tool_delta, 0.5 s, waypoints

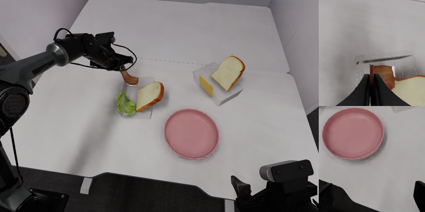R 225 463 99, -13 73 67, 98 0 19, 93. L -150 529 525, 30 85 43, 95 -26 -16, 3. Camera 674, 0 84 55, 100 0 0

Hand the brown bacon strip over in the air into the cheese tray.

R610470583545502462490 L494573464433484494497
